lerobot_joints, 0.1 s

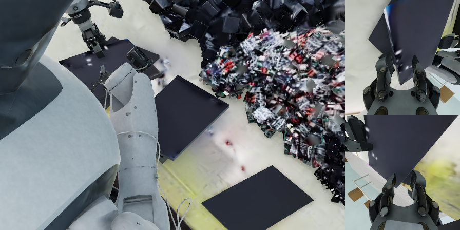R joints -70 -99 38 -80 -50 39 58, 276 209 47, 9 55 -83, 14 -83 -54, 40. L joints 64 -33 -54 -77 7 -27 -68, 337 344 46, -4 -48 -88, -39 -80 46, 45. Camera 37 -287 987, 30 30 -91, 71 -70 0
{"right_j1.pos": -70.3, "right_j2.pos": -99.3, "right_j3.pos": 38.4, "right_j4.pos": -79.9, "right_j5.pos": -50.0, "right_j6.pos": 38.8, "right_j7.pos": 58.0, "right_grip.pos": 33, "left_j1.pos": 64.3, "left_j2.pos": -33.3, "left_j3.pos": -54.2, "left_j4.pos": -76.7, "left_j5.pos": 6.5, "left_j6.pos": -26.8, "left_j7.pos": -68.3, "left_grip.pos": 37}

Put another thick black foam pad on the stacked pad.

{"right_j1.pos": -69.7, "right_j2.pos": -100.2, "right_j3.pos": 38.4, "right_j4.pos": -78.9, "right_j5.pos": -50.0, "right_j6.pos": 38.6, "right_j7.pos": 57.9, "right_grip.pos": 32, "left_j1.pos": 64.8, "left_j2.pos": -33.2, "left_j3.pos": -54.1, "left_j4.pos": -78.2, "left_j5.pos": 6.0, "left_j6.pos": -26.2, "left_j7.pos": -68.2, "left_grip.pos": 37}
